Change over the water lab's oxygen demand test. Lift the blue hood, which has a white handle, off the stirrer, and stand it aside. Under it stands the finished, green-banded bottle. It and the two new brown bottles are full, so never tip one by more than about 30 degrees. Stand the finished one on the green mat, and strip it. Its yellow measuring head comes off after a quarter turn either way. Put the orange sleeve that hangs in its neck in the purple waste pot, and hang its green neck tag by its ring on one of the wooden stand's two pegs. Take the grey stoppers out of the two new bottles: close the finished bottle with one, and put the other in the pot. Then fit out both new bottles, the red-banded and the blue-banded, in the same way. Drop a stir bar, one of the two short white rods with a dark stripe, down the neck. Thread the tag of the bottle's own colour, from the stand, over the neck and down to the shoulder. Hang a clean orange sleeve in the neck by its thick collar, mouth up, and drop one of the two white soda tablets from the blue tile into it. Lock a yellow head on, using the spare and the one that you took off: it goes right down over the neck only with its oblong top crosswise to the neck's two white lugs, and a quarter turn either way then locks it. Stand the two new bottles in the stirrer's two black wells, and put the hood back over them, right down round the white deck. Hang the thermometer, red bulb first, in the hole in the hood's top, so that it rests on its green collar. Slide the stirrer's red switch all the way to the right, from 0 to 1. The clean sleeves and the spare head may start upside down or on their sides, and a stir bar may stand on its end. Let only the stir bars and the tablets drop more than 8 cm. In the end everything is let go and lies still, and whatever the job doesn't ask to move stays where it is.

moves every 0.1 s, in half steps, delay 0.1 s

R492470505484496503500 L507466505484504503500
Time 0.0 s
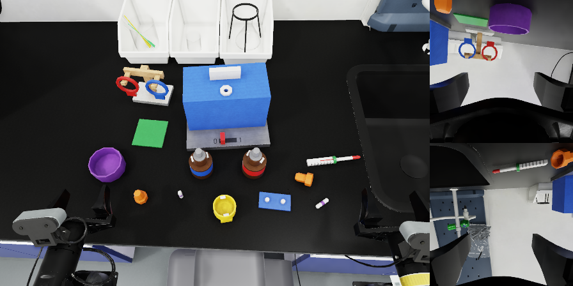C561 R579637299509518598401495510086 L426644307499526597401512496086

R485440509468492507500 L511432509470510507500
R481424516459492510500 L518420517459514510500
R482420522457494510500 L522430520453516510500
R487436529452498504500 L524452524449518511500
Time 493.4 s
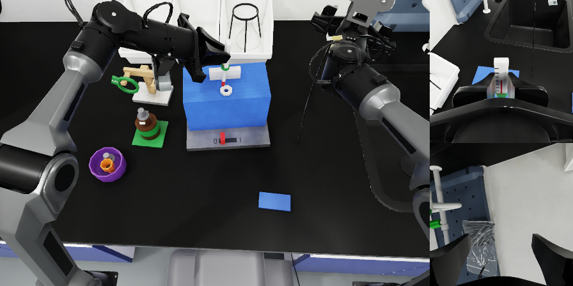C561 R571604386541528587412487545086 L503609365583551521523504403015

L504506502491500493490
L506506501491500493490
L506506499491500493490
L506506499491500493490
L506506499491500493490
L506506499491500493490
L506506499491500493490
L506506501491500495490
L506506501494500497490
L504504500
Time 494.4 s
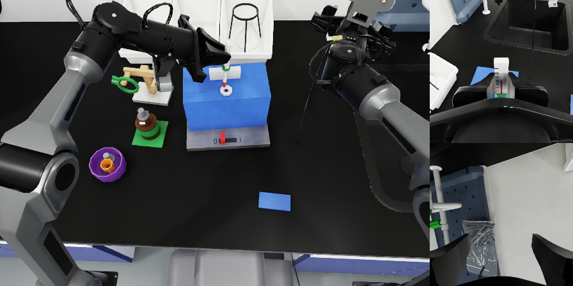C561 R571604386541528587412487545086 L503609365584550520523501403015

hold
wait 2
L497498492500502496490
L493498487503502494490
L493508489503502492490
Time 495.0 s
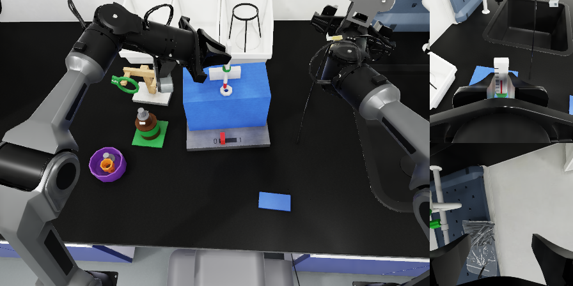C561 R571604386541528587412487545086 L503610365584550520523499403015

L495514492505502491490
L500518496503502492490
L500524496503502494490
L502536496499502494490
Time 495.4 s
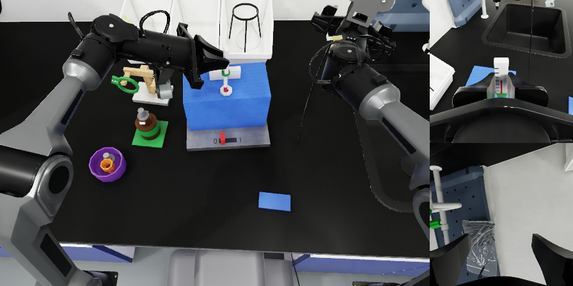C561 R571604386541528587412487545086 L502612364587545520523499403015

L502546496
L503548494496506496490
L504542496498506496490
L503532494498506496490
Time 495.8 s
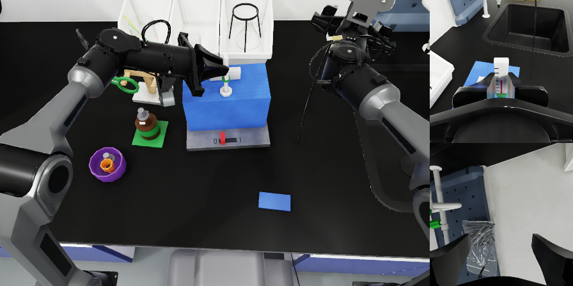C561 R571604386541528587412487545086 L502618365588543521523499403015

L503528492
L503524492
L503522492
L503520492
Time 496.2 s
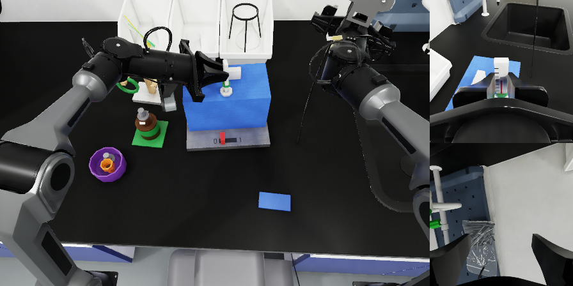C561 R571604386541528587412487545086 L502622365588543520523499403015

L503520494
L503520494498506498490
L501520494498506498490
L501514494498506498490
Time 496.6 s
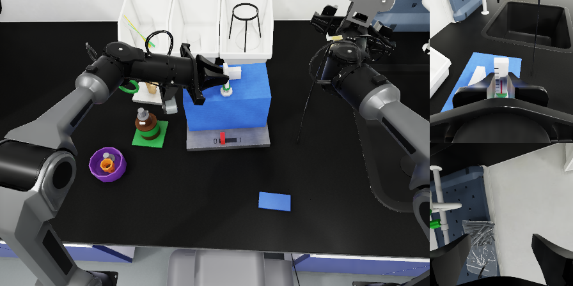C561 R571604386541528587412487545086 L502625365588542520523498403015

L501510492
L503506492
L503502490
L501502490
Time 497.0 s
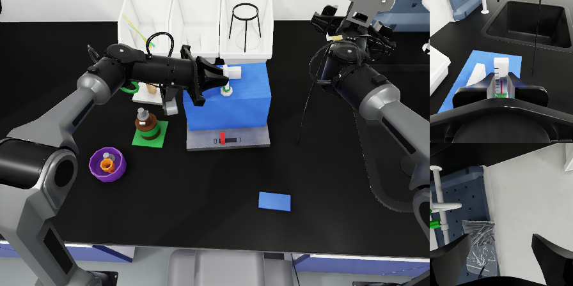C561 R571604386541528587412487545086 L502626365588542520523498403015

L501502490
L501502490
L501502490
L501502490
L503502490
L503502490
L503502492
L503502494
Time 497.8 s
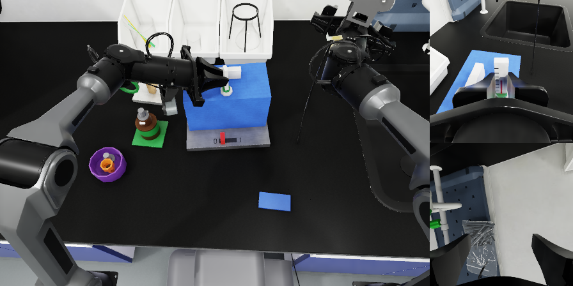C561 R571604386541528587412487545086 L502627365589542519522498402015

L503500494
L503500494
L503500494
L503500494
L503500494
L503500494
L503498494
L501498494
L501498494
L502500496
L502500496
L502498496
L502498496
L502500496
L502500496
L502498496
L502498496
L502498496
R481502488493492487460 L502498496500502500528
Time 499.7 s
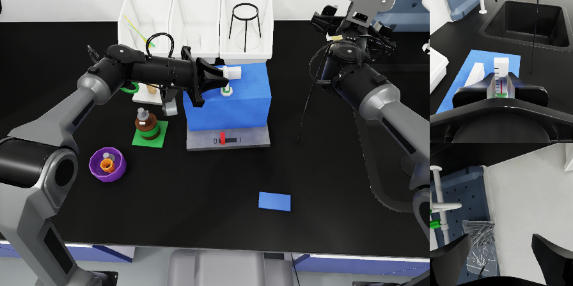C561 R571604386541528587412487545086 L502627365589542519522498402015

R461502473486484473460 L502500496500502500528
R436508460476472452461 L502500496500500500521
R423512451470466438480
R419518445468462431493 L491478495502502500500
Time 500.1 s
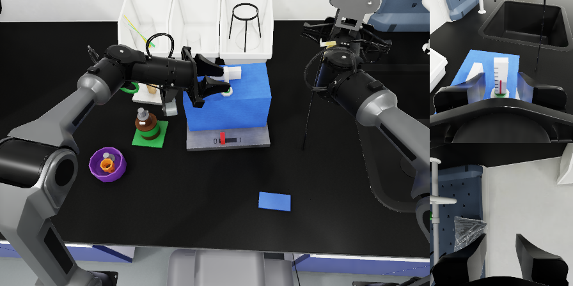C561 R565605383536529589407505536037 L502627364589542518521497402042

R423522445468462429500 L483454491504502502500
R431524444469462426500 L471436493506500501500
R433528444471462426500 L457428496506496501500
R437530443473462426500 L425436517508482501500
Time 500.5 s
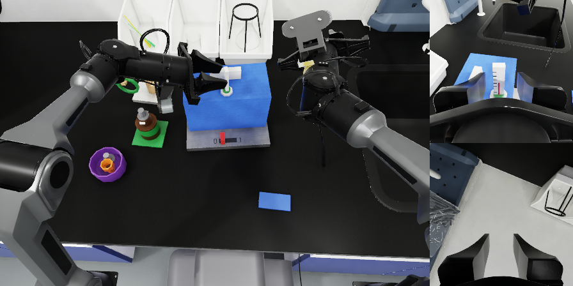C561 R550608374526531591412547509033 L500621364589542518520498402042

R437532443475462426500 L397446537508468503500
R441534445475460424500 L370452554512454503500
R443538445477460424500 L357456561516448503500
R445542449477460424500 L345462560518444502500
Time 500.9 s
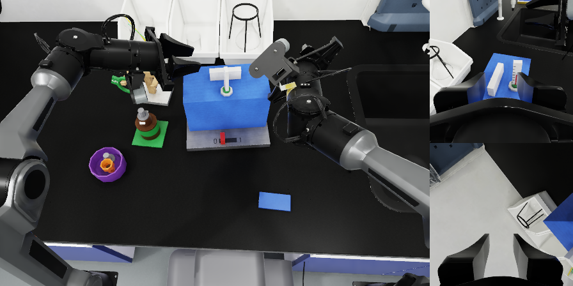C561 R539612366517533593440578483033 L483612368585540533535503406042

R447544450479460424500 L340464554518442504500
R448554454479460422500 L341466542519444506500
R448564456479460420500 L344468534517444507500
R450566458479460420500 L362472524515450507500
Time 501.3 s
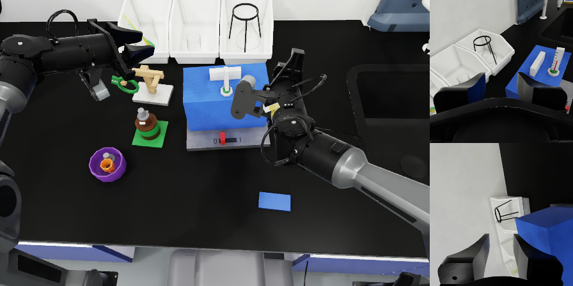C561 R528618358508537593485592465033 L457606375571538560560511421042

R450570460479460420500 L377478519513456507500
R452576462479458420500 L399484513511464507500
R452578462481458419500 L411486510511468507500
R451576466483456421500 L428488506509474505500
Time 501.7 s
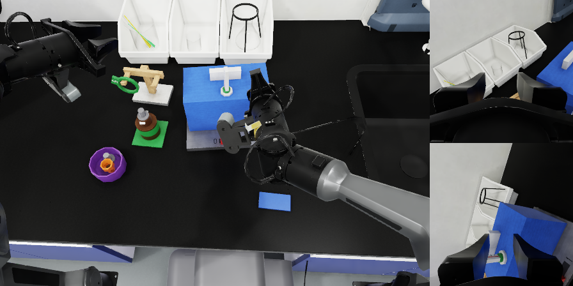C561 R518625352501542591534585460033 L439602376556536575575517436042

R447574469483456423500 L440488503506478503500
R449580470483454423500 L460492506504484502500
R447582471483454423500 L475498508502490502500
R450582474485454427500 L483502510502492502500
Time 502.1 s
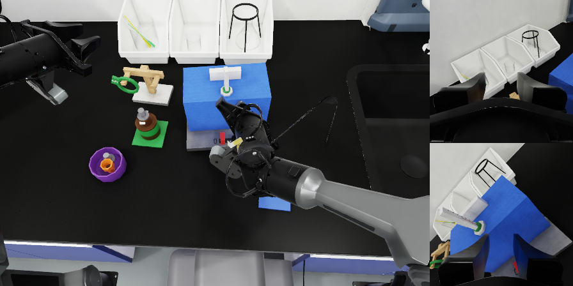C561 R510636347496549587575559470033 L432600375550534580580519443042

R452580476488456431500 L485502509502492502500
R460574481489460441500 L485504509502492504500
R469568485489466447500 L485502511502494504500
R475560488492472457500 L485502511502494504500
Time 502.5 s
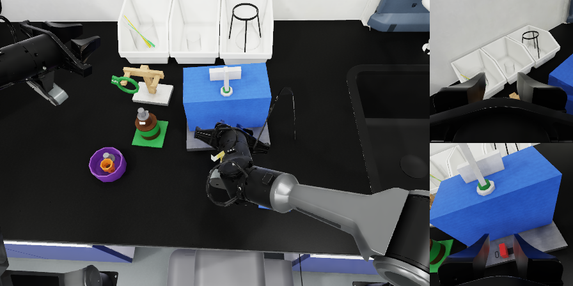C561 R502647344493555583596526491033 L432600375550533580580519443042

R479554492495476462500 L485502511500494504500
R488548499495484470500 L487502511500494504500
R495544507498488476500 L487502511500494502500
R501530506499494484500 L487502511500492502500
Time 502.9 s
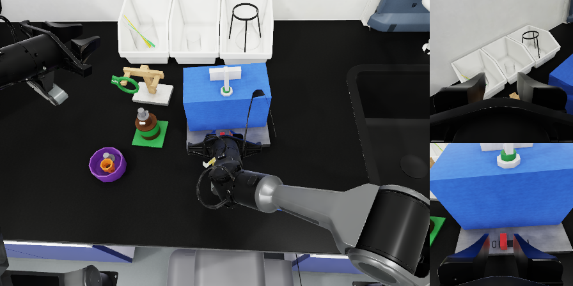C561 R498655344492559580600508504033 L432600375550533580580519443042

R504518504499498490500 L487502511500494502500
R508508501 L487502511500494502500
R510504501 L485502511502492504500
R512506499 L485502511502492504500
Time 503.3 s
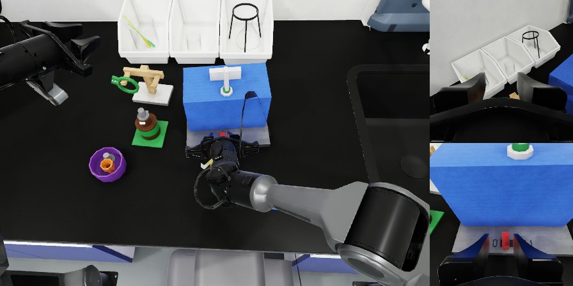C561 R497657344492559580600504507033 L432600375550533580580519443042

R512506499 L485502511500494504500
R512506499 L485502511500494502500
R512506499 L487502511500494502500
R512506499 L487502511500494504500
R512506499 L487502511500494504500
R512506499 L487502511500492502500
R512506499 L485502511500492502500
R510506499 L485502511500494502500
R510506499 L485502511500494504500
R516520503498506496500 L487502511502494504500
R520530504498506496500 L487502511502494504500
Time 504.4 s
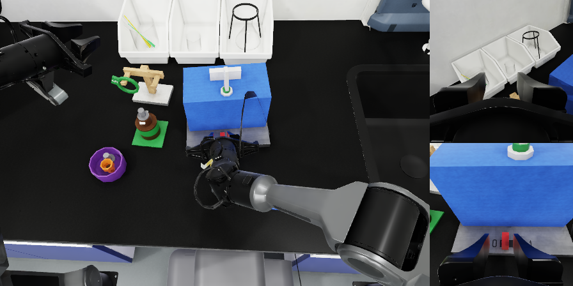C561 R497657344492559580600503507033 L432600375549533580580519443042

R520530504498506496500 L487502511500494504500
R517528509500506498500 L487502511500494502500
R511524511500506500500 L487502511500494502500
R509520511 L485502511500494502500
